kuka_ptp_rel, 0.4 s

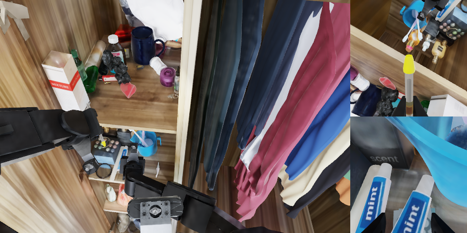R joints -37 -11 67 -56 -59 -54 8, 533 117 22, 81 11 -58, 1 -98 -18, 43. L joints -4 -170 8 132 21 -1 7, 345 155 469, 59 -24 -77, -16 90 -40, 6. Camera -70 -10 983, 66 -6 -75, -6 -100 3

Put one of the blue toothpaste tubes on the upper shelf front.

R: PTP_REL {A1 -0.03, A2 0.16, A3 0.59, A4 0.04, A5 -0.70, A6 0.00, A7 -0.84}
R: GRIP(44.5)
L: GRIP(1.8)
